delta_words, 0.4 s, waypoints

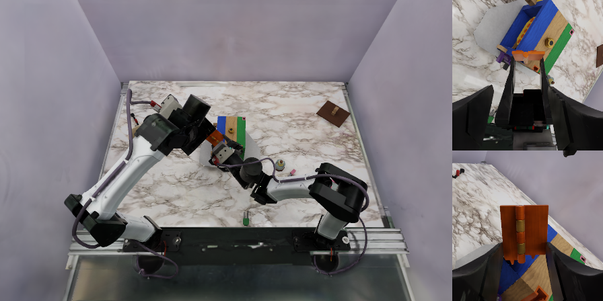R -20 755 466, -61 -9 79, 71 -50 49, 51. L -70 663 429, 8 76 65, 71 -50 50, 66. Camera 951, 1 87 50, 100 -1 0

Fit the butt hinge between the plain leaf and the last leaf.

R left 17 up 21 near 12 tipaway 4 ccw 3 tipleft 3 close 41 L down 1 tipaway 0 open 1
